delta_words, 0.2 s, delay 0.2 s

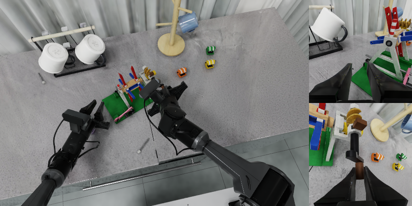R 34 641 327, -3 66 75, 73 -50 47, 13. L -216 673 285, 30 20 93, 95 0 -30, 24. Camera 759, -1 92 40, 100 1 0

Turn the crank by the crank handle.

R up 33 away 1 tipaway 1 close 13 L right 0 open 1
